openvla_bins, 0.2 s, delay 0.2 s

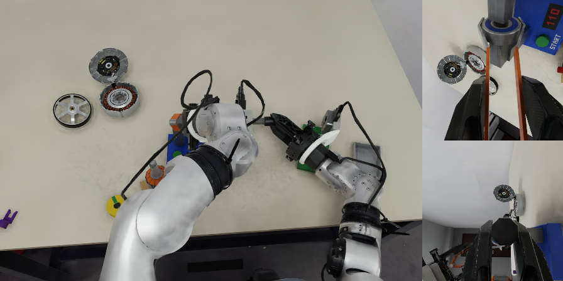R 130 -42 697, -68 -64 37, 0 50 87, 19. L -42 -34 629, -34 -4 94, 1 100 4, 30. Camera 687, 0 -50 -87

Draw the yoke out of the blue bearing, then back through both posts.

128 128 128 128 128 128 47 129 124 115 128 128 128 0
